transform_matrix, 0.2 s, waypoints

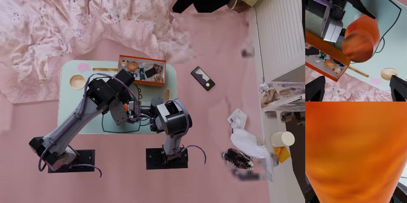R 215 1 95, 6 99 -11, 100 -6 3, 69. L 221 19 272, 14 -13 -98, -43 89 -18, 73. Camera 8 -3 1164, 23 -13 -96, -3 -99 13
right matrix: -0.023 0.998 0.059 0.215 0.115 -0.056 0.992 0.001 0.993 0.029 -0.114 0.095; gripper: 0.069
left matrix: -0.894 -0.426 0.142 0.221 -0.443 0.888 -0.127 0.019 -0.072 -0.176 -0.982 0.272; gripper: 0.073

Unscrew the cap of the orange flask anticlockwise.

right matrix: 0.009 0.999 0.046 0.214 0.125 -0.047 0.991 0.001 0.992 -0.003 -0.125 0.085; gripper: 0.028
left matrix: -0.916 -0.382 0.125 0.214 -0.396 0.910 -0.123 0.011 -0.067 -0.162 -0.984 0.271; gripper: 0.072
